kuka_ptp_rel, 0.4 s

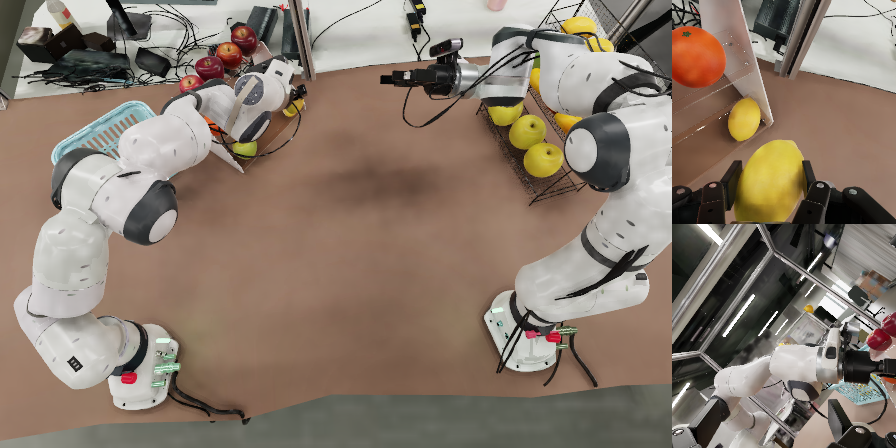R joints -3 15 9 -120 101 87 -84, 546 -195 416, -2 98 19, 62 16 -77, 89. L joints -49 40 16 -92 9 168 -58, 698 59 198, 59 -21 -78, 8 -94 32, 57. Camera -160 -21 1158, 40 -2 -92, -9 -100 -2

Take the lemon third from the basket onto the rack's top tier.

R: PTP_REL {A1 0.01, A2 0.02, A3 0.69, A4 -2.49, A5 3.19, A6 -0.07, A7 0.10}
R: GRIP(89.0)
L: PTP_REL {A1 -1.83, A2 -5.18, A3 -1.37, A4 -2.53, A5 -3.87, A6 -0.53, A7 -5.41}
L: GRIP(15.9)
